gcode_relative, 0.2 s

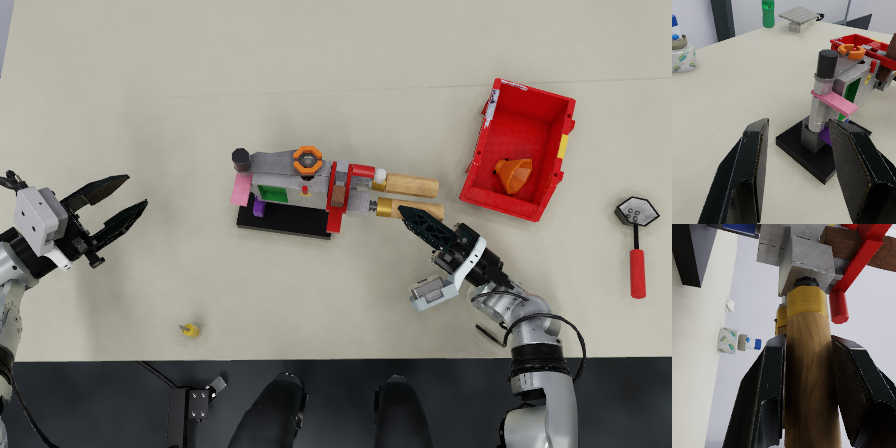R 353 -77 100, 51 85 14, -26 0 96, 24. L 324 244 182, 69 -72 -12, -72 -69 0, 34. Camera 137 -6 823, 26 2 -97, 8 -100 0

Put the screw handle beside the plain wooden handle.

T1 G91 G1 X-0.2 Y1.0 Z0.9 A0.4 B7.8 C0.0 S9.2
T2 G91 G1 X0.0 Y0.0 Z0.0 A0.0 B0.0 C0.0 S34.9
